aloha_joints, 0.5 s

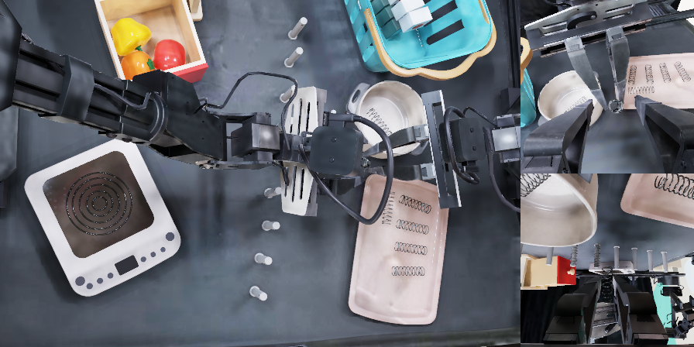R joints 5 -10 61 -2 -18 1, -42 -97 96, -8 82 -57, -99 -11 -1, 14. L joints -5 16 34 -7 -31 13, -43 -65 124, -3 -94 -34, -99 8 -13, 41. Camera -120 202 715, 10 -22 -97, -3 -97 22
[-0.093, 0.274, 0.599, -0.129, -0.535, 0.220, 0.68, 0.093, -0.169, 1.062, -0.028, -0.311, 0.024, 0.24]

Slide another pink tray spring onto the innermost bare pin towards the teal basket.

[-0.093, 0.275, 0.598, -0.129, -0.535, 0.220, 0.69, 0.096, -0.165, 1.041, -0.020, -0.312, 0.024, 0.00]
